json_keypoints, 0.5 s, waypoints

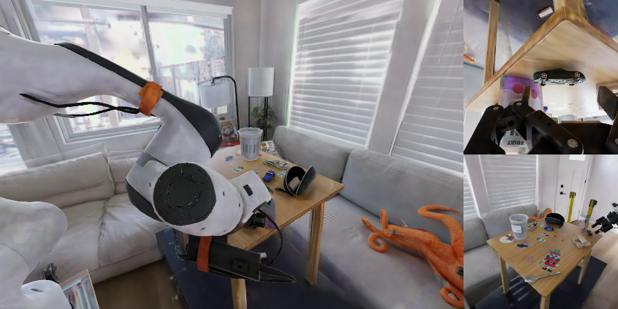R 434 -170 41, 64 33 -70, -44 90 1, 84. Camera 124 -454 402, 64 66 -39, 71 -71 -2
{"arm": {"points": [357.5, -209.2, 124.8, 457.3, -216.6, 40.7, 411.2, -123.6, 42.0]}}

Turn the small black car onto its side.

{"arm": {"points": [376.4, -201.7, 102.0, 475.4, -211.3, 17.2, 430.0, -118.3, 16.9]}}
